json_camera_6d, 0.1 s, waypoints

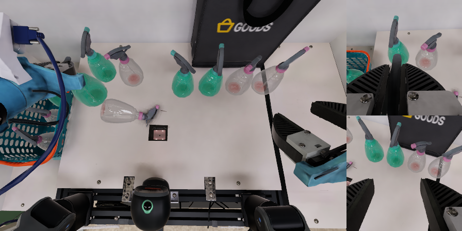R 217 0 270, -18 -49 85, 95 -30 2, 60. L -247 -107 347, -5 -53 84, 100 1 6, 12. Camera 583, -1 -28 -96
{"right": {"position": [0.217, 0.000, 0.270], "rotation": [-0.247, -0.817, -0.521, 0.953, -0.302, 0.022], "gripper": 0.060}, "left": {"position": [-0.247, -0.107, 0.347], "rotation": [0.036, -0.845, -0.534, 0.998, 0.005, 0.059], "gripper": 0.012}}

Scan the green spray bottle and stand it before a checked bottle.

{"right": {"position": [0.187, -0.004, 0.292], "rotation": [-0.402, -0.746, -0.531, 0.865, -0.499, 0.045], "gripper": 0.059}, "left": {"position": [-0.207, -0.081, 0.329], "rotation": [0.267, -0.775, -0.572, 0.951, 0.309, 0.026], "gripper": 0.000}}
